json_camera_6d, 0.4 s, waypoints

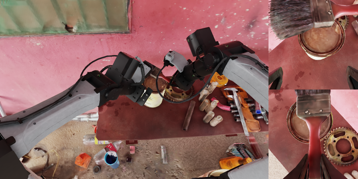R 152 -30 618, -38 25 89, 60 -67 44, 20. L 18 -10 625, 43 -1 90, 75 56 -35, 98. Camera 693, 0 -55 -83
{"right": {"position": [0.152, -0.030, 0.618], "rotation": [-0.705, -0.701, -0.106, 0.598, -0.668, 0.442], "gripper": 0.020}, "left": {"position": [0.018, -0.010, 0.625], "rotation": [0.506, -0.827, -0.246, 0.748, 0.563, -0.353], "gripper": 0.098}}

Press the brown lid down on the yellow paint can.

{"right": {"position": [0.142, -0.019, 0.635], "rotation": [-0.699, -0.712, -0.067, 0.619, -0.650, 0.440], "gripper": 0.009}, "left": {"position": [0.014, -0.023, 0.597], "rotation": [0.477, -0.816, -0.327, 0.742, 0.573, -0.348], "gripper": 0.098}}
